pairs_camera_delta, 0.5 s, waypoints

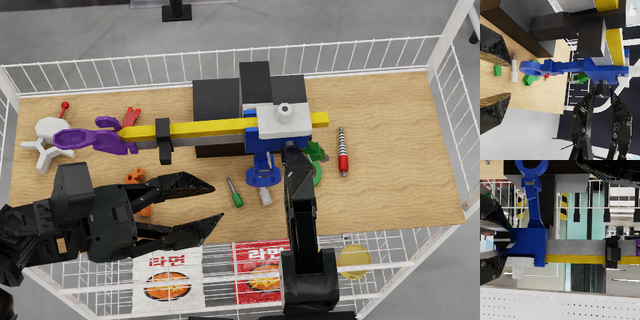R 62 2 647, -5 -90 42, -4 -42 -91, 21. L -38 59 741, 89 -14 44, 33 85 -41, 35. Camera 774, 0 -43 -90

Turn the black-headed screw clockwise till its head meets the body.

R: position x=+0 y=-1 z=+2 rotation rx=-1.9 ry=-21.6 rz=+9.8 grip=-21 | L: position x=+0 y=+0 z=+0 grip=+1
